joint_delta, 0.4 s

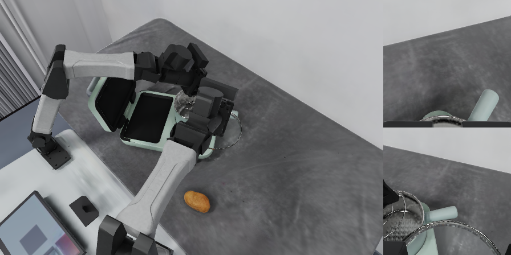R joints 17 79 74 -27 0 1, 384 -182 261, 82 25 -52, 29 -96 -1, 27. L joints -37 123 112 -22 -10 -9, 488 -36 192, 76 -35 -55, -40 -92 4, 1. Camera -10 -447 918, 41 38 -83, 68 -73 0

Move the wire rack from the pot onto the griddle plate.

R500500500500500500473 L500471512500495499499
